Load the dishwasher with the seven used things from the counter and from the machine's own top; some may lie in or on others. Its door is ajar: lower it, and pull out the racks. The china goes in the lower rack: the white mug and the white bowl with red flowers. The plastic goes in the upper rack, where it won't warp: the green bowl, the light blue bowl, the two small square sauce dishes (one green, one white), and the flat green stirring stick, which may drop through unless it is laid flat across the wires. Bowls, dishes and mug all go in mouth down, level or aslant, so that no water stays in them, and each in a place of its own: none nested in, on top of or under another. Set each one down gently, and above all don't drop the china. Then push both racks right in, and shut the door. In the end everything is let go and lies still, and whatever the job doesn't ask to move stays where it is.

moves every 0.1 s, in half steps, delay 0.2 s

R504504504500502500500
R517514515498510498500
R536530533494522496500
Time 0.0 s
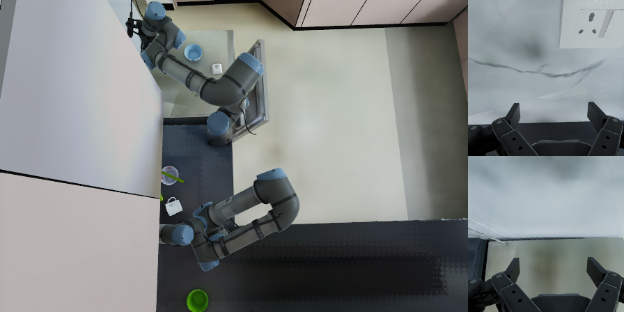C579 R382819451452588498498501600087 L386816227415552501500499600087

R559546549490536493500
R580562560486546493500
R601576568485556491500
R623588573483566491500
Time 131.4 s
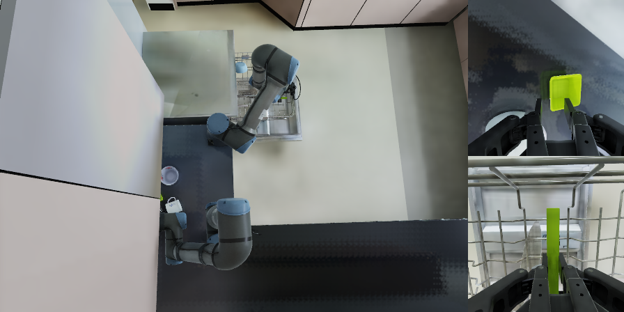C579 R578969449500600500504500400015 L396879259483593532456464582032

R500530504 L494534506
R498520504 L498524506
R500518504 L498524506
R500516504 L499524508
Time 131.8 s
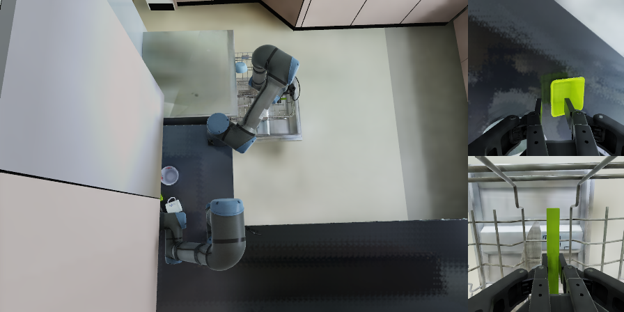C579 R578973449500600500504500400015 L395883259483593532456464582032

R500522502 L497530510
R500520502 L499526510
R500522502 L499522508
R502518502 L502514504
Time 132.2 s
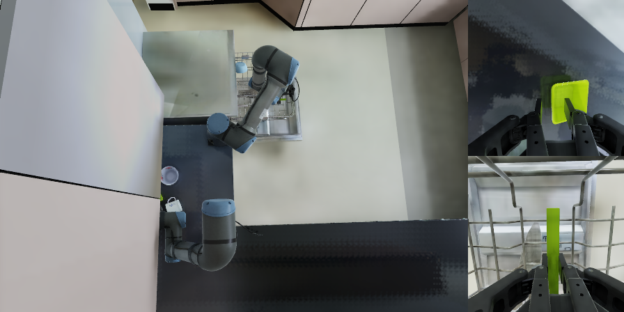C579 R578977449500600500504500400015 L394887261483593532456464582032

R502514502 L502508502
R502506502 L502502500500498500468
R500504502 L502500500500498500468
R500502502500500500514 L502500500500500500468
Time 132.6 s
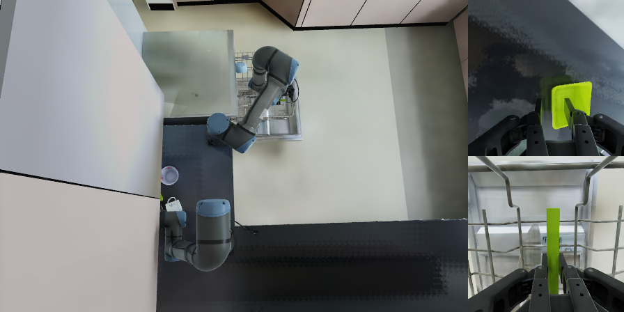C579 R578980449500600500504500400015 L394889261483593532456464582032

R500502502500500500511 L502500500500500500484
R502502502500500500511
R500500502 L502500500
L502498500
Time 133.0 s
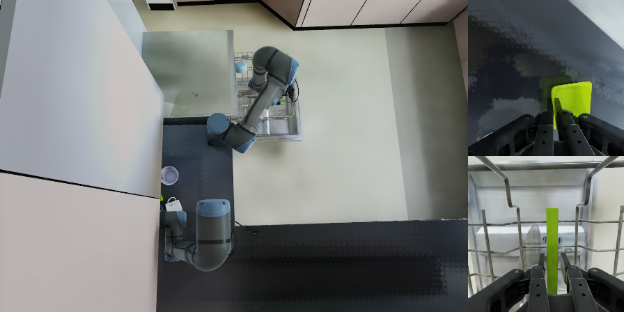C579 R578980449500600500504500400025 L394889261483593532455464582004

L502496500
R500490500 L500490500
R500480500 L498484500
R500470502 L496476500
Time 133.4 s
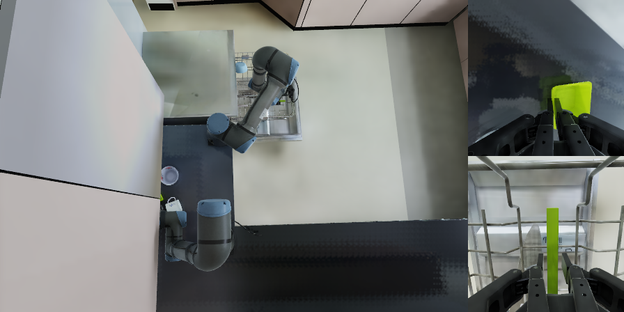C579 R578980449500600500504500400026 L395889261483593532455464582004

R502466502 L498472500
R502466502 L498468500
R502466500500500500540 L498468500
R500466500500500500540 L496468500
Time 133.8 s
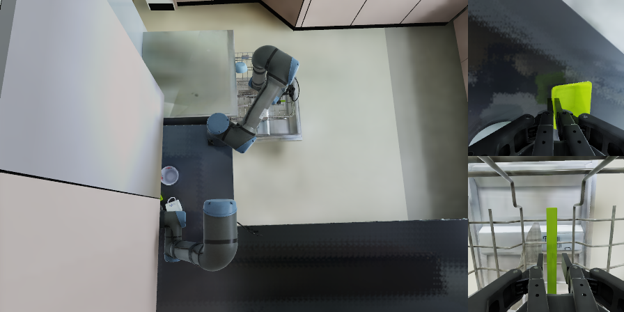C579 R578975449500600500504500400026 L395885261483593532455464582004

R500464500500500500540 L496468500
R502468502500500500540 L496472500
R502480502500500500535 L498482500
R502492502502500500523 L498492500
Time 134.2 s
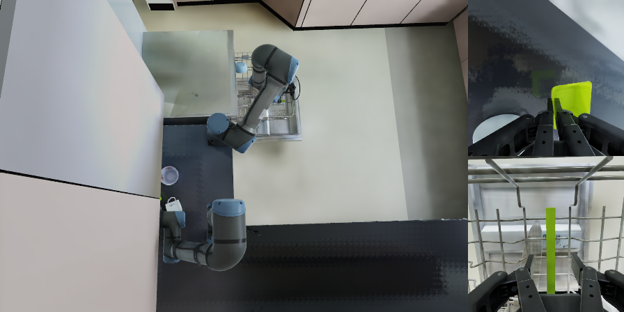C579 R578969449500600499504499400058 L395880261483593532455464582004

R500498500502500500511 L498496500
hold
hold
hold
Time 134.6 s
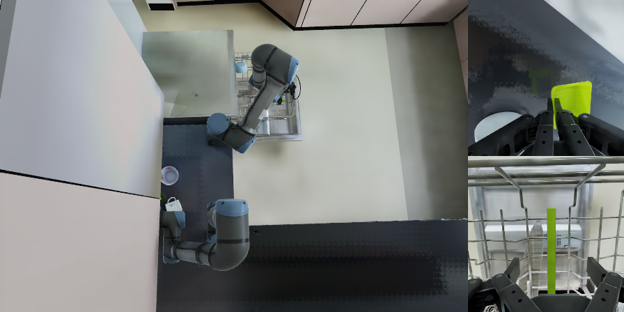C579 R578968449500600500504500400087 L395878261483593532455464582004

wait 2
L496498504498504502496
L489494515497512508496
L478486532497526518496
L468476554496538528496
L458464577493552538496
L456456599493562546496
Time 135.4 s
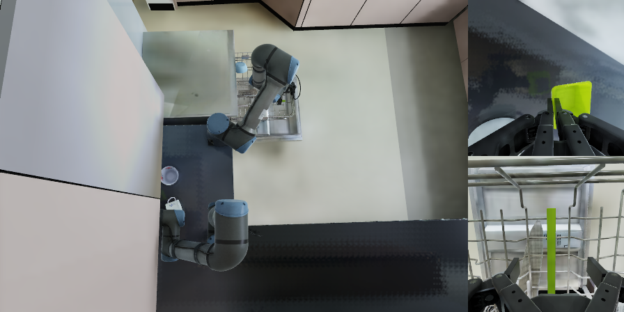C579 R578968449500600500504500400087 L392876265479592532466463586004

L459446619490570553496
L469438642492576560496
L482428663491580568496
L503422679491584572496
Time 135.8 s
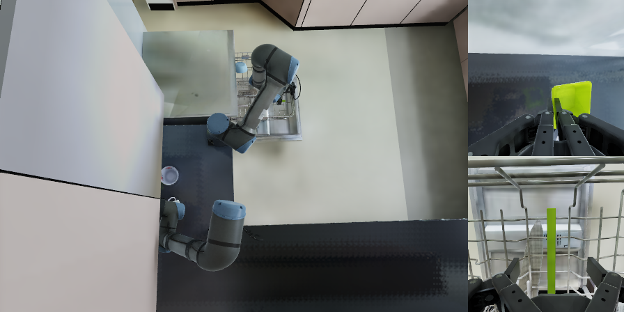C579 R578968449500600500504500400087 L384868284466586538514464592004

L526414692492584578496
L551410698494584580496
L577408700496582584496
L604406694500578584496
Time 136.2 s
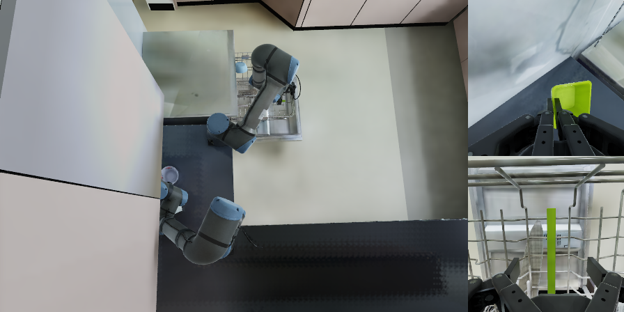C579 R578968449500600500504500400087 L385853317454569556570489571004

L629408682504572585496
L648410664508566583496
L664416645510560581496
L667424623514552575496
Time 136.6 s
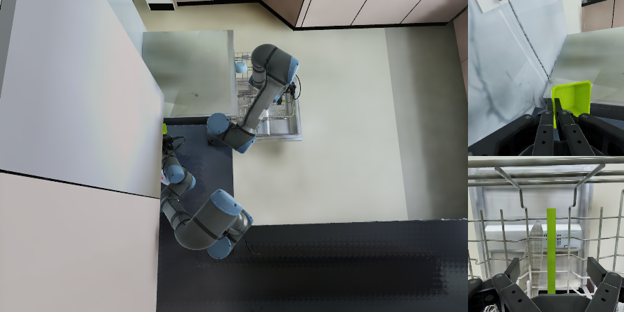C579 R578968449500600500504500400087 L401837347455547576589529535004

L667432599515544567496
L657442576518538559496
L642450555516530551496
L617464539515524541496
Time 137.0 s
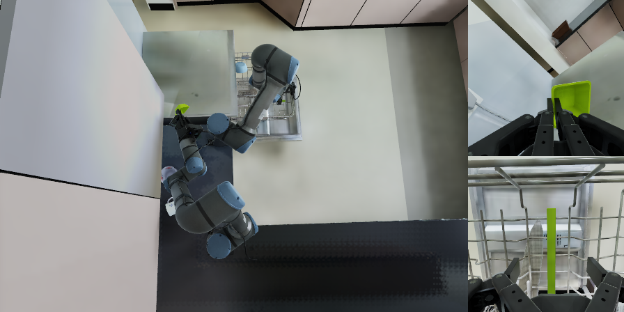C579 R578968449500600500504500400087 L435821373470518594570571509004

L590474525512516529496
L553486512507510519496
L526496506503504508496
L506500500
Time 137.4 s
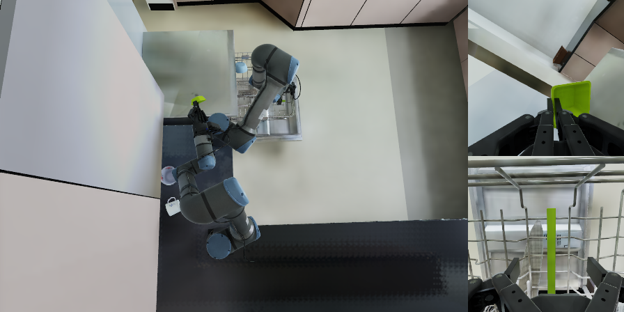C579 R578968449500600500504500400087 L455814380481503598551586507004

hold
hold
hold
R496496504498498502500
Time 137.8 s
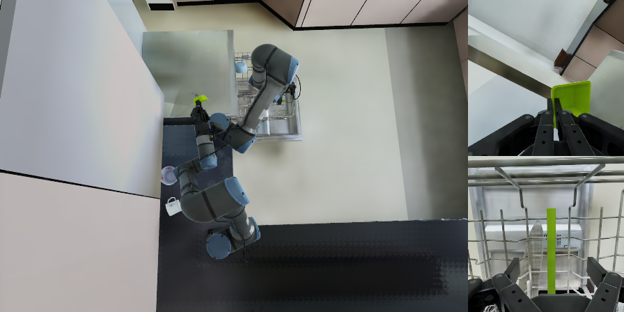C579 R578968449500600500504500400087 L457813380482502598549587507004

R485480519498494504500
R469458538497488508500
R451432559495484512500
R433410565493480516500
R416390572493476518500
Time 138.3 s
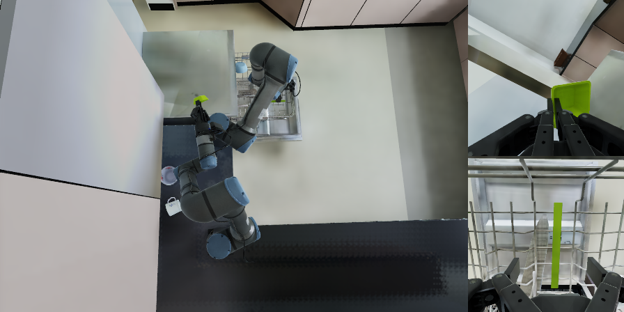C579 R575963453496600499509499400087 L457814380482502598549587507004

R401374569493474519500
R389364564490474521500
R380354553488474521500
R377350537488474521500
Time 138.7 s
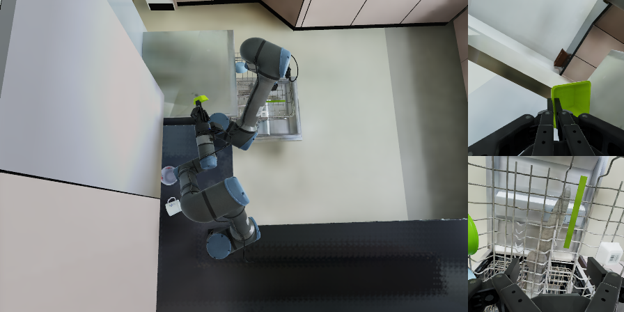C579 R559943465486599492524496403087 L457814380482502598549587507004

R378352523489474519500
R385360509491476517500
R396374500491478515500
R412394491493484514500
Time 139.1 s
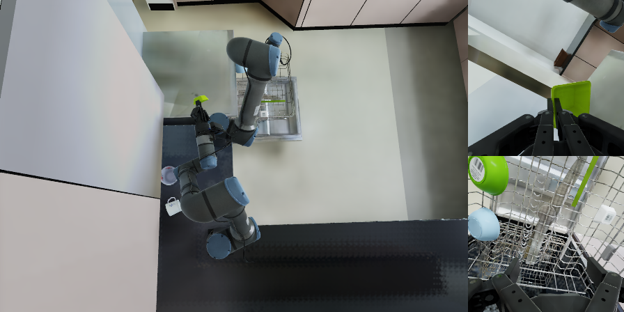C579 R537916471475595482540493409087 L457814380482502598549587507004

R434420491493488510500
R458450493496492506500
R482478497
R494494500
